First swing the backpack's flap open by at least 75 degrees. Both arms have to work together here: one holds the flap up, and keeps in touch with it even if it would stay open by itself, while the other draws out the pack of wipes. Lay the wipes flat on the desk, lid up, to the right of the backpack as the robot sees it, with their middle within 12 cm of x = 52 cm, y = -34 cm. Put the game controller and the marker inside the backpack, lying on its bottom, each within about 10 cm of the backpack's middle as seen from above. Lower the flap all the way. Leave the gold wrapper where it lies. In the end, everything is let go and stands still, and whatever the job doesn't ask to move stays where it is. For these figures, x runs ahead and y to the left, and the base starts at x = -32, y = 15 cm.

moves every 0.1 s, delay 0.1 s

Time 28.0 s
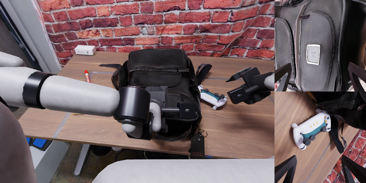C546 R590593345484578560457440567068e613569228 L517595320538571559498564424089e426530284

R508499512508503506500 L515506497502500500500
R509500512507503506491 L514505498502500500500
R509500512508503506491e496509502 L513505499502500500500
R509499513508504505495e495511502 L511505501
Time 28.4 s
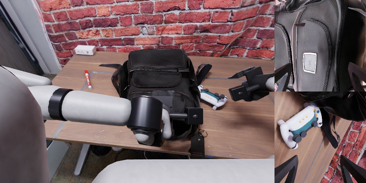C546 R593594350480569570466429561059e612571228 L523597319538569562497567426089e430545288

R509497512508504505500 L508506503501499501500
R507494509506502504500 L505503504e507521500
R507497508505502504495 L505503502e504519498
R505498509506502504495 L504506499
